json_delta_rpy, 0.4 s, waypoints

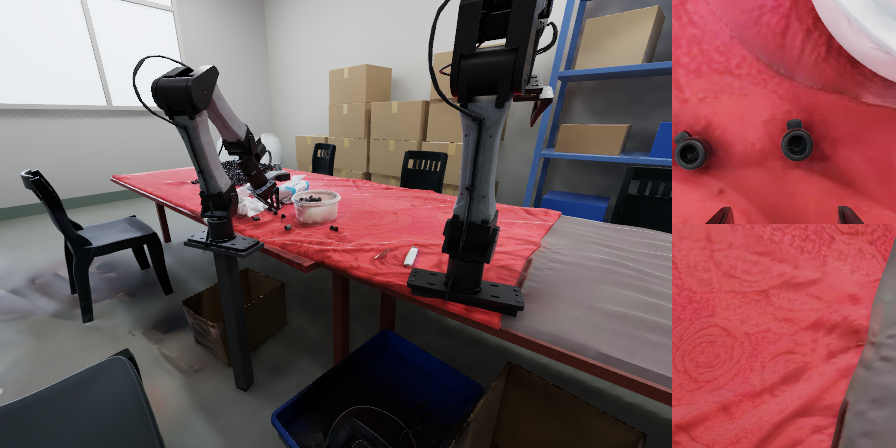R 283 -349 322, 48 -2 -88, 0 -100 3, 98. L 253 311 53, 42 -20 -88, -44 -90 -1, 36. Camera -543 -280 331, 86 38 -34, 41 -91 -1

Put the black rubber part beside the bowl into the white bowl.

{"right": {"position": {"x": -0.1, "y": 0.1, "z": 0.1}}, "left": {"position": {"x": 20.6, "y": -14.7, "z": -34.0}, "rotation": {"roll": -1.0, "pitch": -0.3, "yaw": -5.3}, "grip": 0.37}}
